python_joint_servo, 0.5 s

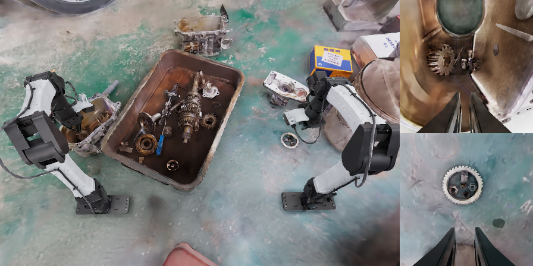R joints 0 92 73 -72 1 -102, 279 -401 125, -1 -1 -100, 98 21 -1, 22. L joints 20 104 87 -82 -4 55, 278 514 130, -16 1 -99, -57 -82 8, 13. Camera -170 23 928, 47 0 -88, -2 -100 0
right.servo_j([0.001, 1.612, 1.279, -1.251, 0.009, -1.780])
right.gripper.move(0.022)
left.servo_j([0.356, 1.817, 1.522, -1.423, -0.063, 0.965])
left.gripper.move(0.013)

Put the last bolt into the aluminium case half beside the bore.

right.gripper.move(0.021)
left.servo_j([0.369, 1.731, 1.619, -1.467, -0.002, 0.999])
left.gripper.move(0.012)
